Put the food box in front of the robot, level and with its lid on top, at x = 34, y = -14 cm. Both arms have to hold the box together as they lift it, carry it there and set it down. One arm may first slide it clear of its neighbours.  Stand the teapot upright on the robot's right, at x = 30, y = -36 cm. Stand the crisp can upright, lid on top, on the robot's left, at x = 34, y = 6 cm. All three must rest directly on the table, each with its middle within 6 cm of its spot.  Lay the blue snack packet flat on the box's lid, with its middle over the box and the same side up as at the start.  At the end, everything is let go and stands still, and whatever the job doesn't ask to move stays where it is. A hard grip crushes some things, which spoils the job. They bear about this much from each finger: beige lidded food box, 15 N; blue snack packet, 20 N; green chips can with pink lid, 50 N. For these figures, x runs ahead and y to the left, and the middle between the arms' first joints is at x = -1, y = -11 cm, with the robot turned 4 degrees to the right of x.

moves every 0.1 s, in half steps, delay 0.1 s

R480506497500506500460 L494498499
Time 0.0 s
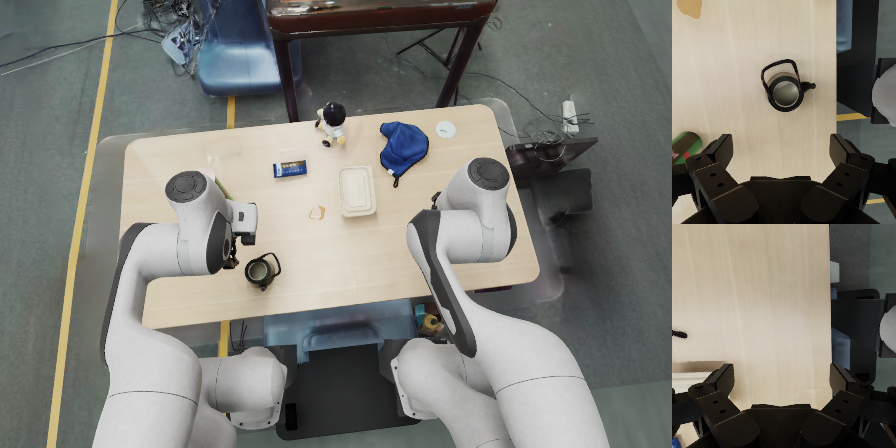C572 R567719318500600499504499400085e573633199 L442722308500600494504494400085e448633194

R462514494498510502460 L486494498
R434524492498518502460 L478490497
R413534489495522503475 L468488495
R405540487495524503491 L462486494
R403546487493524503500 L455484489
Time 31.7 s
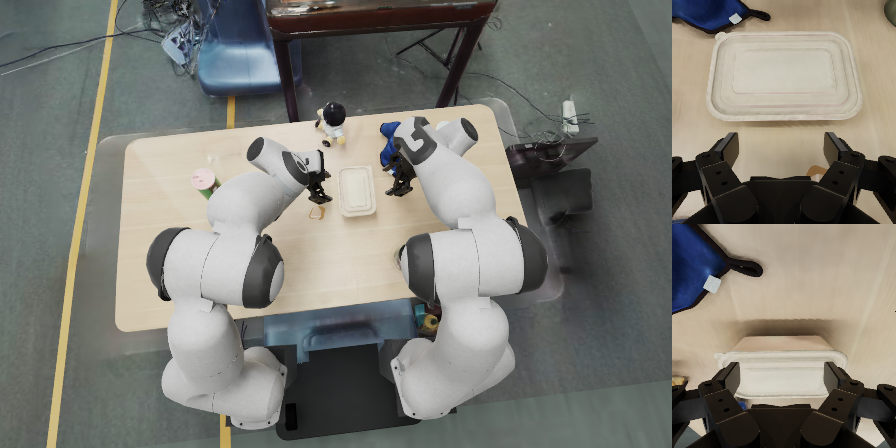C572 R544765374449586496506499400075e559640281 L501772370556583504507500400075e457643279

hold
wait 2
R500518502500500502500 L498514498499500496500
R498538502501500508500 L500528498499500494500
R498562502500498514500 L499550496500500490500
R500584502499498518500 L499570494500500488500
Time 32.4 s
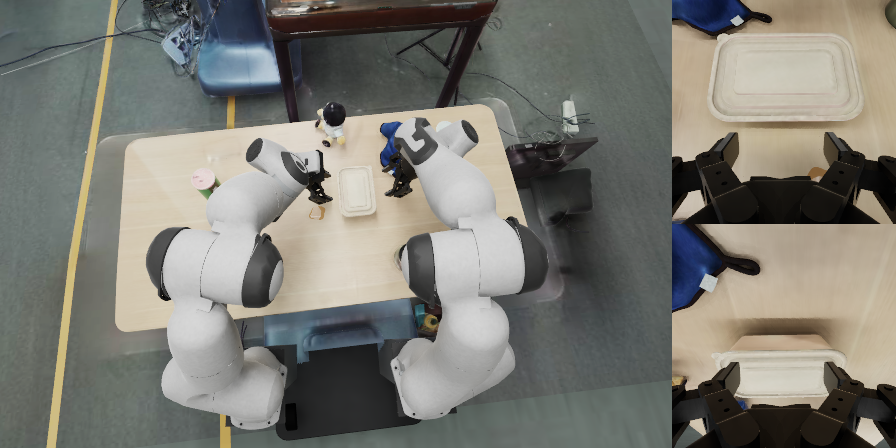C572 R543766373447585496505499400075e559641282 L501773371557582504507500400075e456644280

R501600506497498518500 L505578495500500486500
R498602510497498518500 L509574497500500488500
R498580516496496514500 L510554503499500492500
R487564520498496512500 L521536511
R478550523498496510500 L526522516
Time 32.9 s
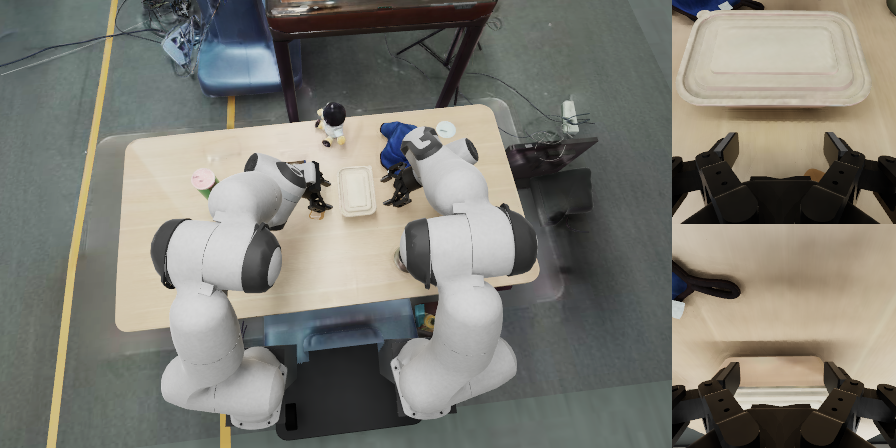C572 R543780371439579495506498400075e560647290 L502783368563577504508499400075e455649286

R477536521501498508500 L526514518
R473528518 L526514516
R473522516 L524514514
R476520514 L524516514
R483518516 L520516513
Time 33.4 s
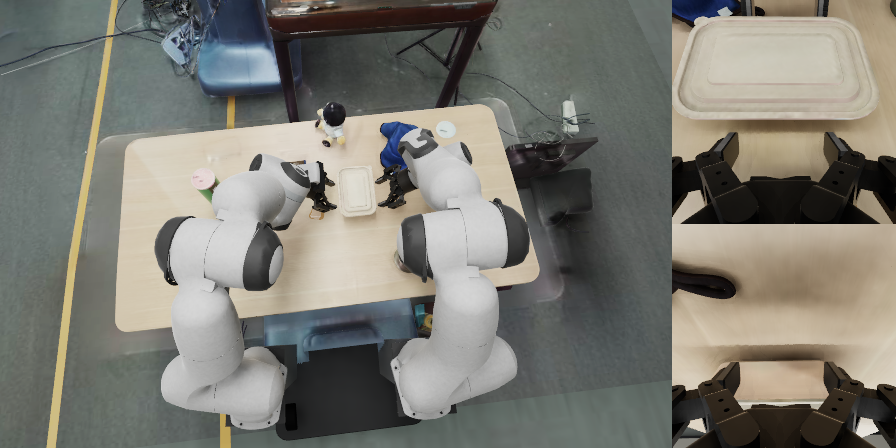C572 R539784371436576494507498400075e559650293 L505784368564577504507499400075e455650287

R483518516 L518516513
R483520516 L518516513
R485520516 L516514513
R483518516 L519514511
R483518516 L521512511
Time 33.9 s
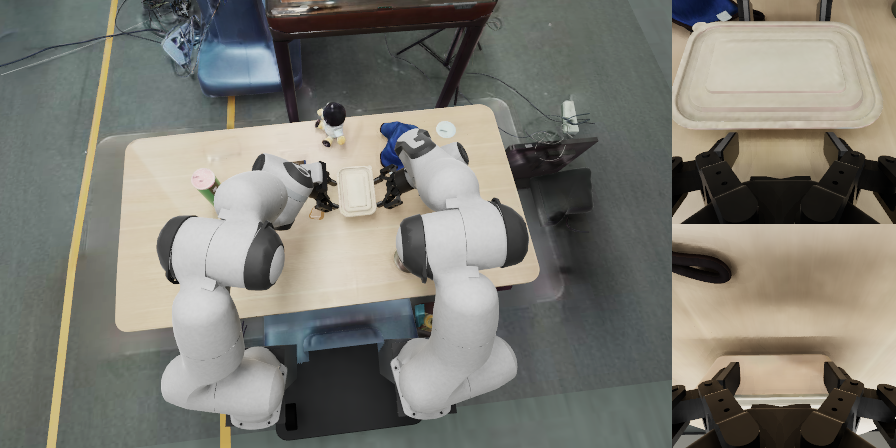C572 R536784371435576494507498400075e559650293 L507784369565576504507500400075e456651287

R487518516 L517512511
R491518517 L514514512
R494516515 L510514512
R494516515 L508514511
R494516513 L508514511
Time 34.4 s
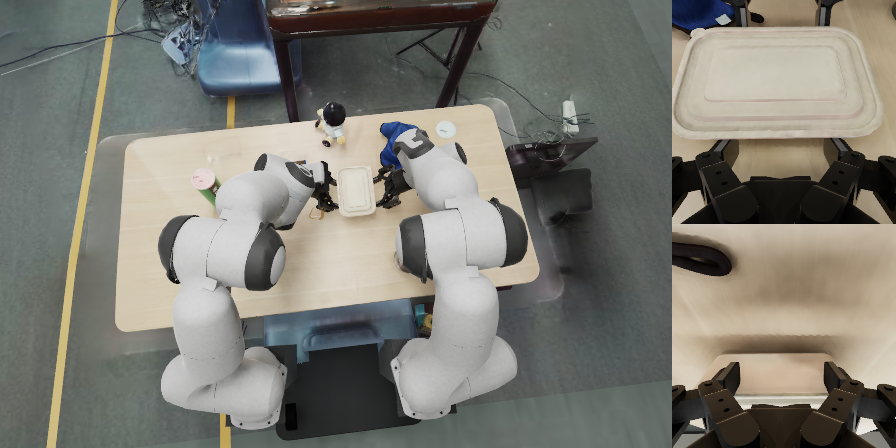C572 R535784372435576494507499400075e559650294 L508784369564576505507500400075e456651288

R497516510 L509514509
R499512506 L511512510
R500506502 L509510507
L505506505
R500496498
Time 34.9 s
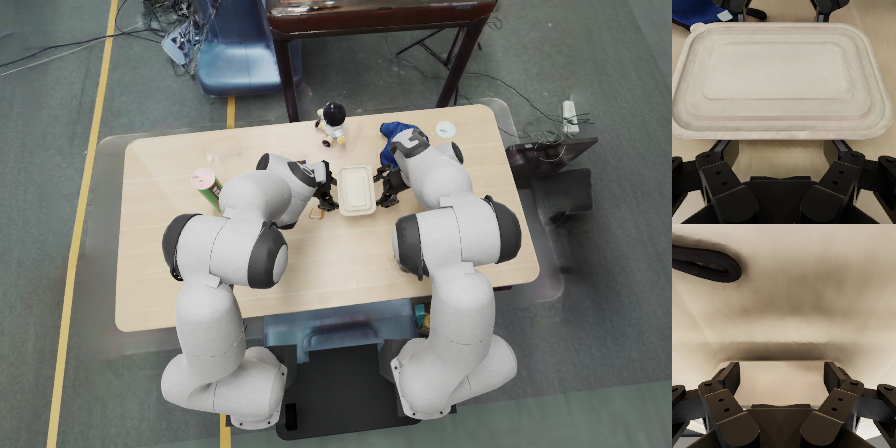C572 R534786373436577495507499400075e557652295 L509786370564577505507500400075e457652289

R500494498
R498494498 L498496498
R498494498 L498496498
R499494496 L498496498
R499494496 L498496498
R499494496 L498496498
R499494496 L498496498
R498494498 L498496498
R498494498 L498496498
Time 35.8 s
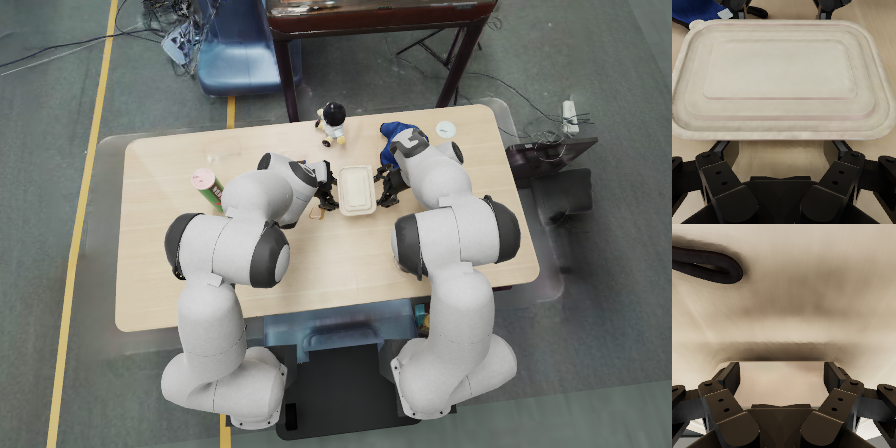C572 R534786373436577495507499400075e557652295 L510786370564577504508499400075e458653289

R500480498 L498480498
R500464498 L500464498
R500448498 L501444496
R501436494 L501430494
R500436488 L500430486
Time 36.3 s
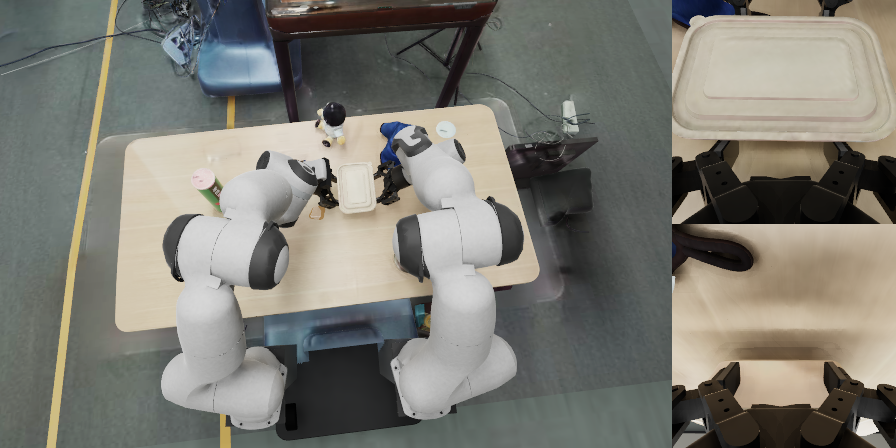C572 R534782375435576496506500400075e558651294 L510783372564577506509500400075e457651288

R499440482 L499434478
R498462475496496497500 L498454473496506501500
R498482475495496495500 L498474471496506501500
R498498475495496495500 L500488472495506503500
R499506478495496495500 L500496474495506503500
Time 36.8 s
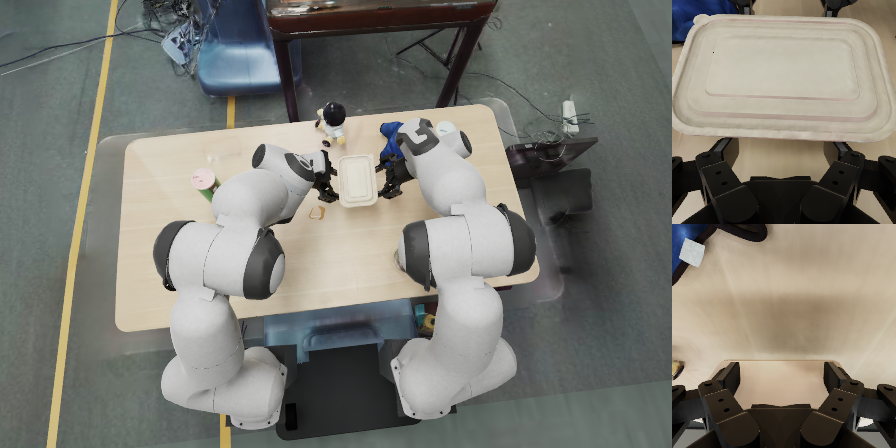C572 R535772376434575497506501400075e559646289 L510774373565576508511501401075e457647284

R499508480495496495500 L502498476495506503500
R499506480495496495500 L501496478497506504500
R500504484 L501494482498506502500
R500500490 L500492488
R499498496 L499492494
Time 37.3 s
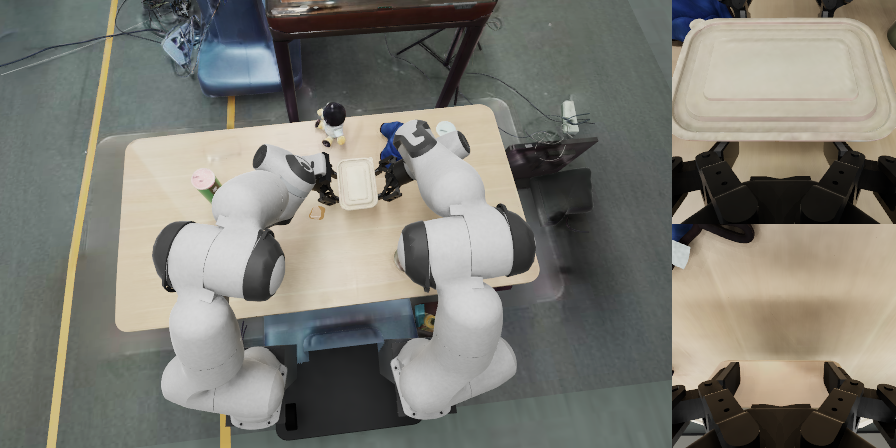C572 R534774373436576494507498400075e559646289 L510774371564576505509500400075e457646283

L498496498
hold
L498504500
L498504500
L498504500
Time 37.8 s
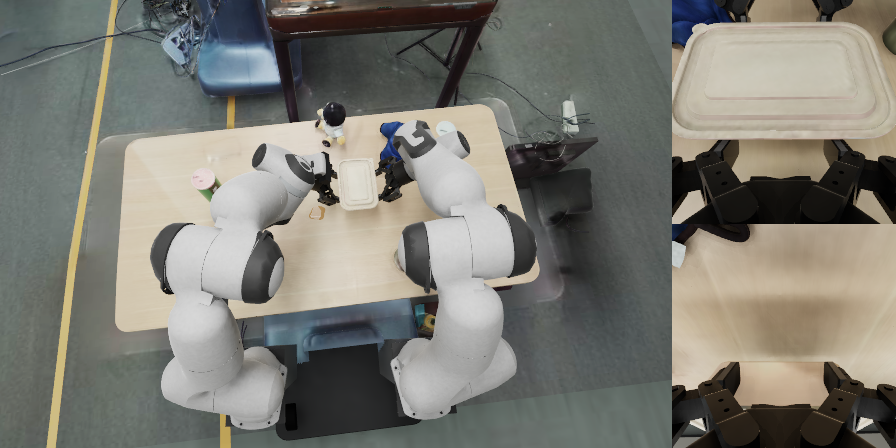C572 R534773373436577494507498400075e559645288 L510773370564576505508499400075e456645282

L500504500
L500504500
L500504500
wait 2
R496500485502498500500 L495504479500496500500
R489500468502492500500 L488504458500492500500
R482500445502488500500 L482502433502488500500
R476498430504484501500 L479494414504484501500
R477498428504484501500 L479486412506482501500
R475498423504484501500 L478482406506482501500
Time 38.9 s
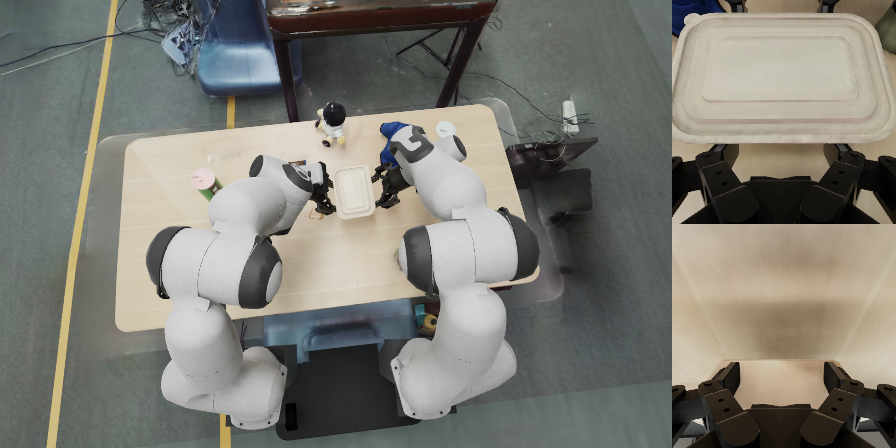C572 R531774366436576489512496401075e559643286 L507776362564577505512497401075e456643279

R476498421506482501500 L476480405506480499500
R475498425506482501500 L477482410506480499500
R473498425506482501500 L478484408506480501500
R473498425506480501500 L478484408506478501500
R475498427506480501500 L479484410506480501500
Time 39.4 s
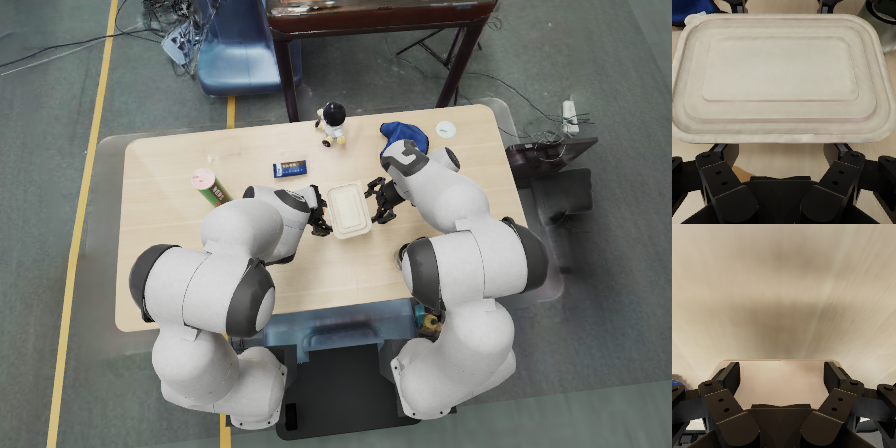C572 R527774351438576483522496403075e559639280 L503775345563577512523497403075e455636268

R473498427504480501500 L478484408506478501500
R471498427504478501500 L478484408506478503500
R472500429504478501500 L477484412506478503500
R471504427506480503500 L477488410506478503500
R471506425506480503500 L478490408506480503500
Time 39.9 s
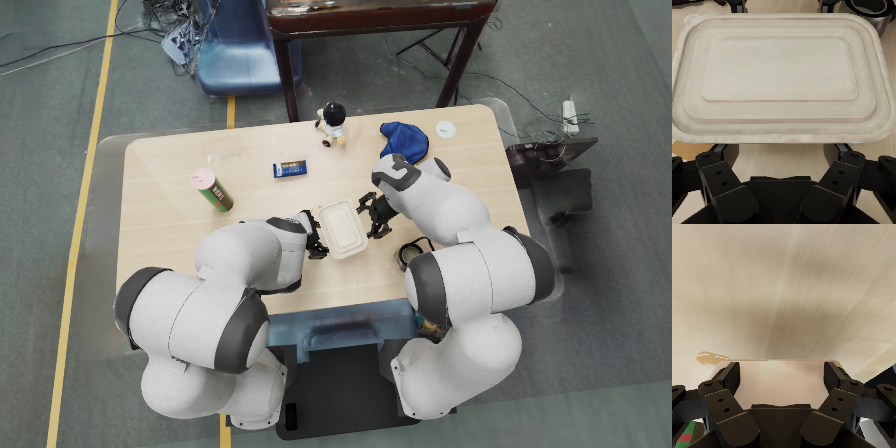C572 R522774337441576475534496406075e559636274 L499776328561576520535497406075e454631258

R474508431506482503500 L482492416506482503500
R482524447504486501500 L487510437504486503500
R487536466504490501500 L492522458506488503500
R493538483504494503500 L495524477506492503500
R497542495504496503500 L499530492504494503500
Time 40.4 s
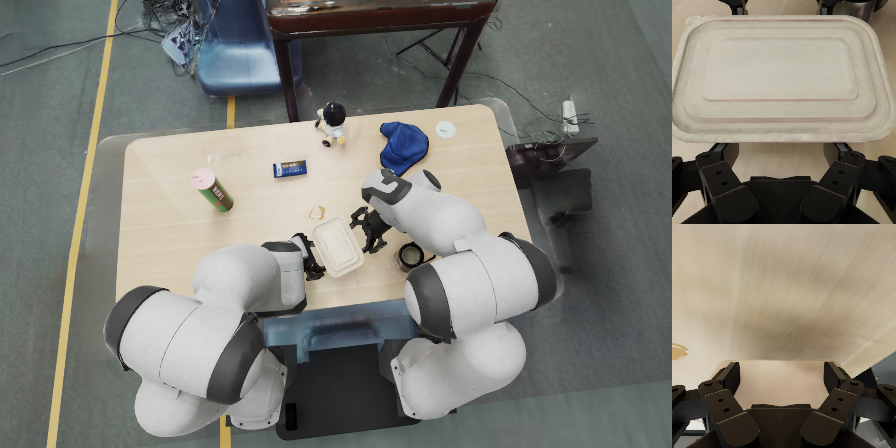C572 R518776326443577470543496410075e558634271 L495778314559576526543498410075e454628250

R498548502 L502534500
R499550506 L503538505
R499548508 L503538507
R498544512 L502538512
R498540516 L502534516
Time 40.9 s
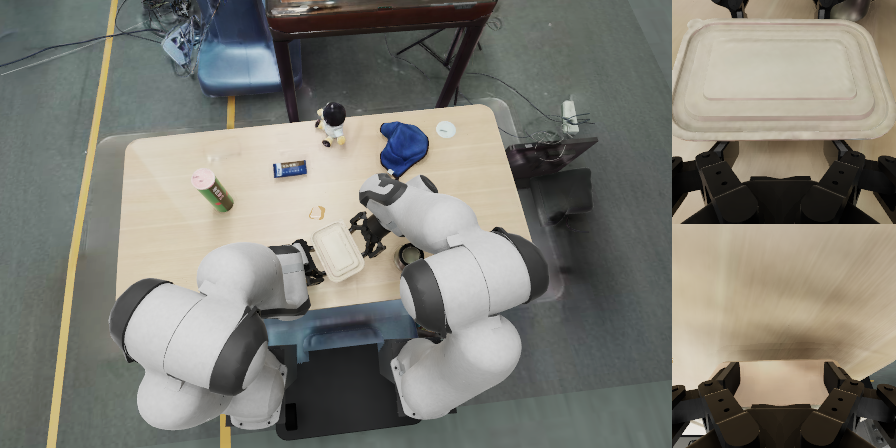C572 R517781324444577469544496410075e557636273 L495781312559576527543499410075e455629253

R497538518505502505500 L501534518
R497538520505502505500 L501534518
R497536520 L501532518
R495530519 L501526518
R495526519 L499520518
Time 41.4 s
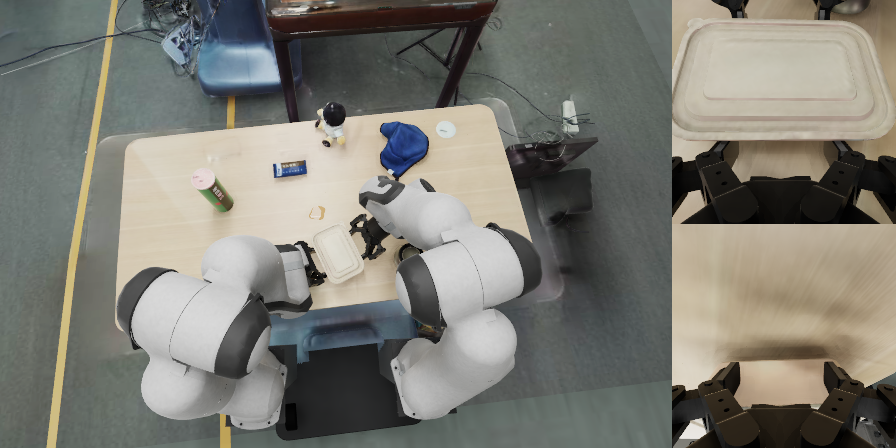C572 R518784323444577470544497410075e555637276 L495785312559576526542499409075e455631258

R495522519 L499516520
R495518519 L499514518
R497518520 L501512518
R497518518 L502512516
R498518514 L502510512
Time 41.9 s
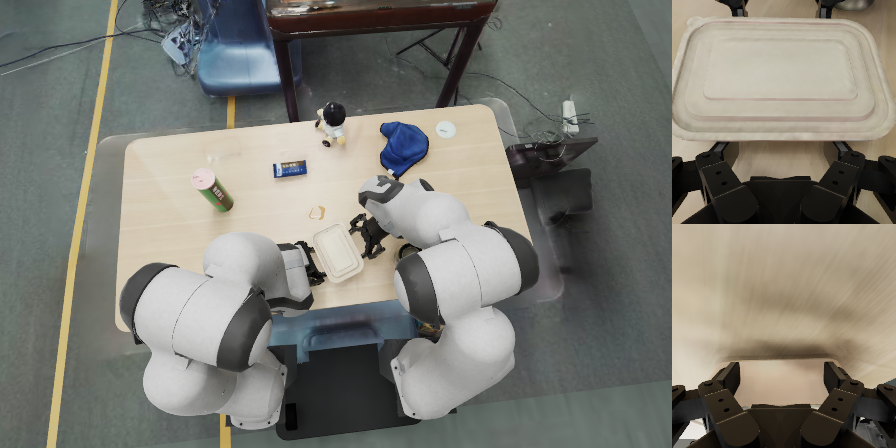C572 R517785324443577471544498410075e555638277 L495786313558576528544499410075e455632260

R498514510 L503506509
R499508506 L503502505
hold
R500496500 L499498496
R500492500 L499498494
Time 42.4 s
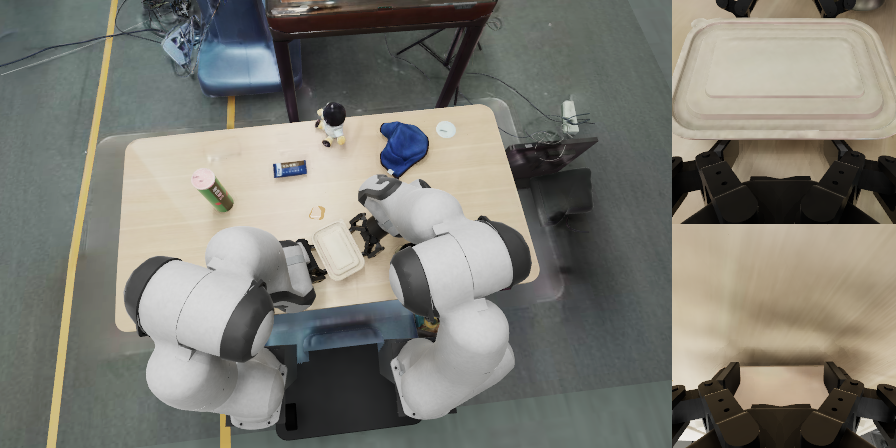C572 R517788326443577471544499410075e553640279 L496788315558576529545500411075e456633263

R500492498 L499498494
R500492498 L497498493
R500492500 L497498493
R500492500 L497498493
R498494500 L497498493
R498494500 L497498493
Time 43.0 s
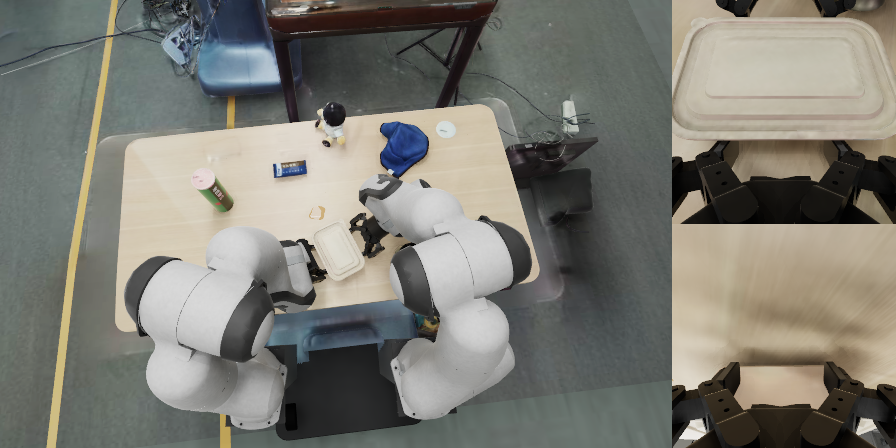C572 R517788326442576471544499410075e554640280 L496788315558576529545500411075e456633262

R500494500 L497498493
R511490506500500500510 L484492487500500502510
R524488512500500500510 L470488481500500500510
R540486516500500498509 L455482477500500500509
R554486520 L445474473
R560480519 L445454475500500500500
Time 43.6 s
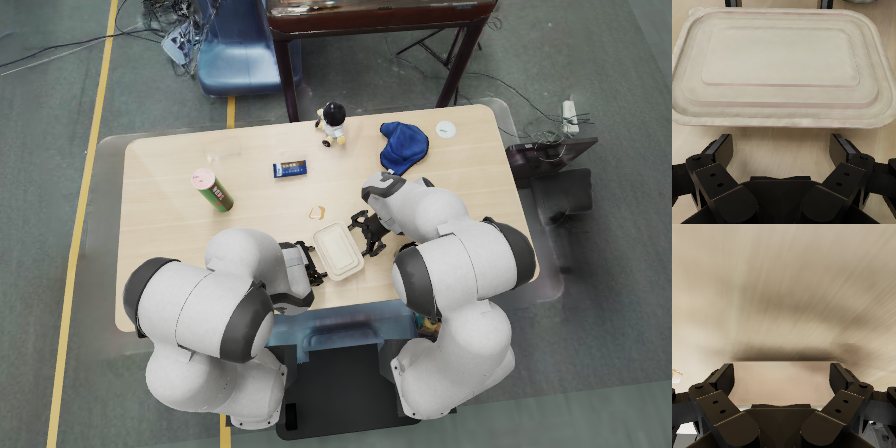C572 R518786328441576472543500410085e555639279 L493788312557577528545499411085e455632261

R558472517499498494500 L449438476500498500500
R547450511500502488500 L458408481495492503500
R537428508501504482500 L466386487493490509500
R519408509502510476500 L458372498490486513500
R507398509502512472500 L453366505489484517500
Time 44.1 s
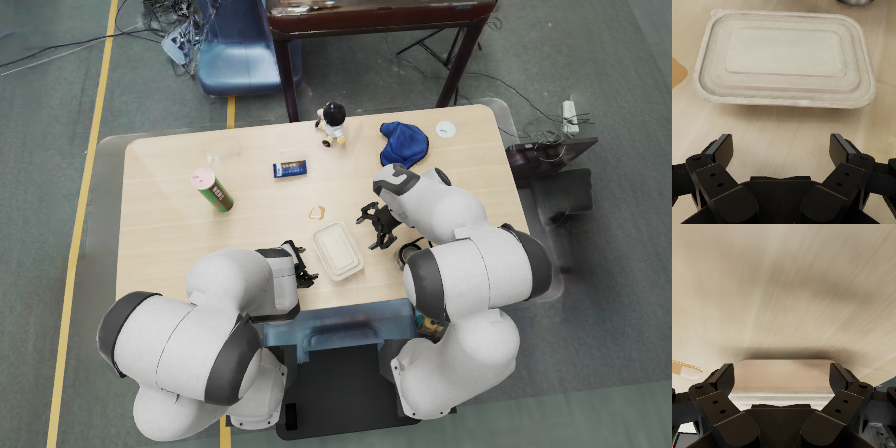C572 R526778333443578474542500409085e559636275 L486779310554580526547497412085e452628246

R485424518504514472500 L437386513491484517500
R469454530506512473500 L422410518492484515500
R460484536504512472500 L412432523492484515500
R473508528502508476500 L423460517492486511500
R468520540502508476500 L424468519491488509500
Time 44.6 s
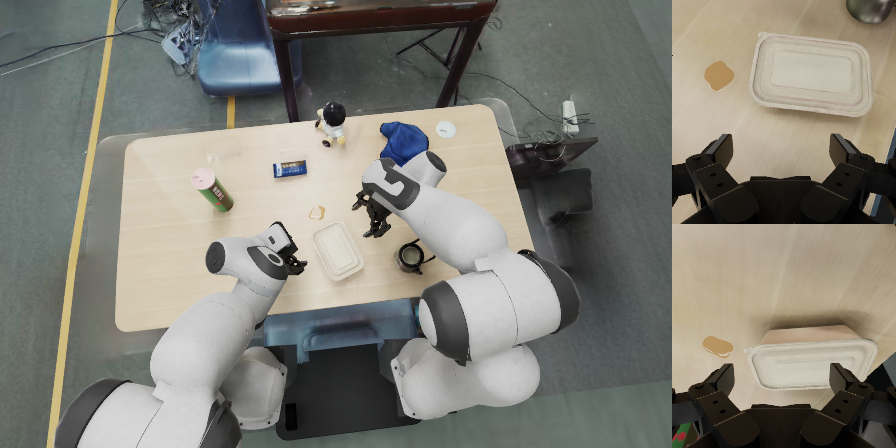C572 R520763338450584480535499406085e562630263 L476760316543586526555497416085e449625220

R466526551502508476500 L424468521488488510500
R457532566502510474500 L417462530486488512500
R465534557502508476500 L433464528489490508500
R460536561502508474500 L432460534491488509500
R458538564502510472500 L428460534488488510500
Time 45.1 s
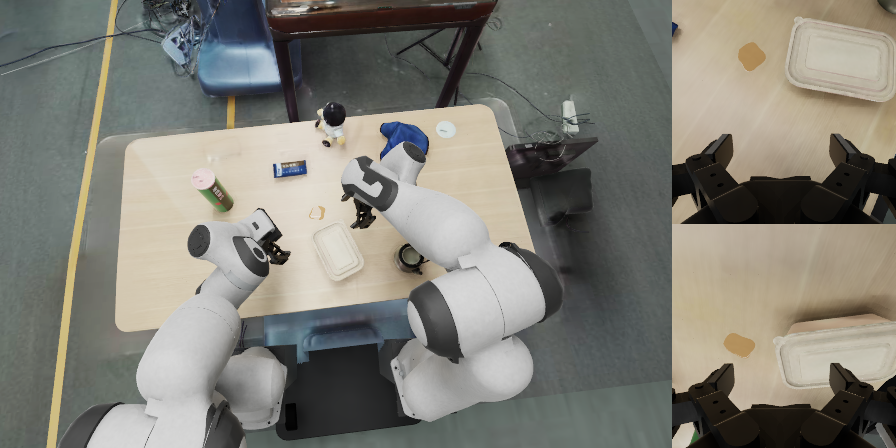C572 R512763346456589484530498405085e558632266 L464755321537590524560497420085e450626217

R451536571504510472500 L419456538486486512500
R460532561504508476500 L433462530489488508500
R458532562504508476500 L428462532489490508500
R457532566504510474500 L424464531488490510500
R450532573506512473500 L416464536486488512500
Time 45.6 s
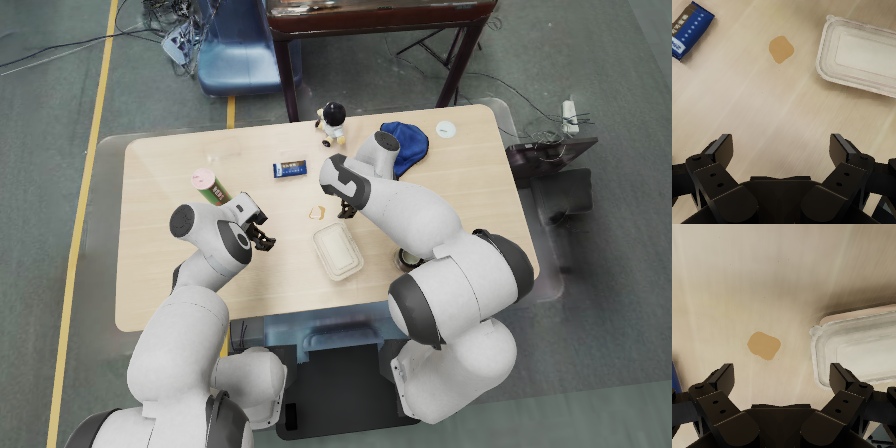C572 R503765355465593487525496403085e551636271 L453748328531592522565496424085e452626217

R460530563506510477500 L429472530486490510500
R458532564505510479500 L424476533484490510500
R457534568506510477500 L419478538484490512500
R454532578508510475500 L408478545482488513500
R464530565505508479500 L424486537484490510500
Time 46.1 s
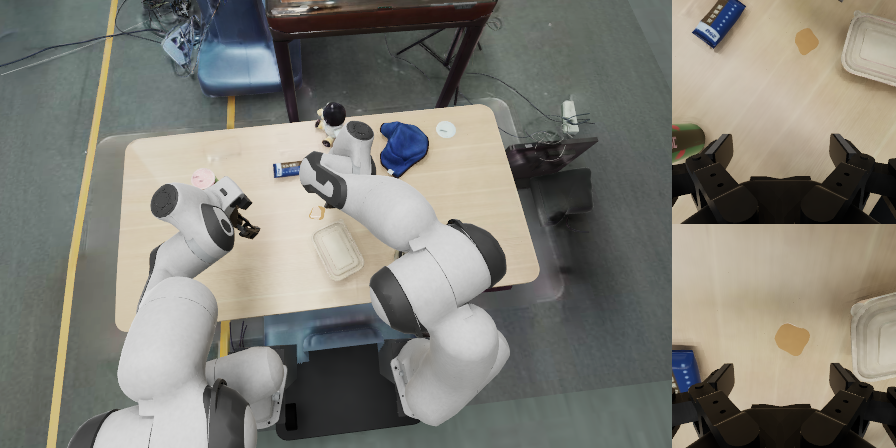C572 R493766364473596490520496402085e544641276 L442740334525595520568498427085e452626220

R459530567505508479500 L419486538482488509500
R457530568506508477500 L413486539482488511500
R452528576506510475500 L404482544480486513500
R462526563505508479500 L418486536482488511500
R457528566505508479500 L413488539482486511500
